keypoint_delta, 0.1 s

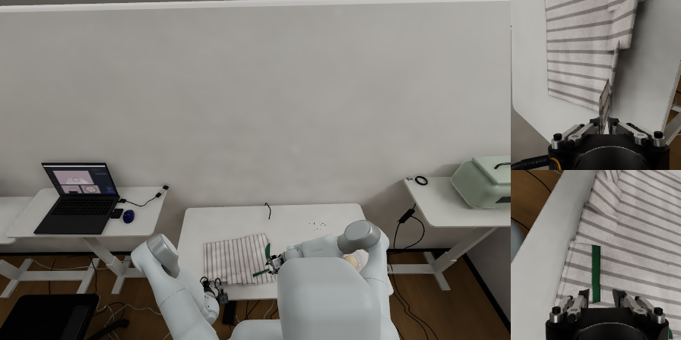R 39 1316 537, -42 89 16, -32 -31 90, 35. L -273 1285 456, -22 75 62, 18 66 -73, 12. Camera 1356, -1 72 70, 100 2 0

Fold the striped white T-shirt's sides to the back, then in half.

R500500500499499504501501496 L500499501498490511502506493
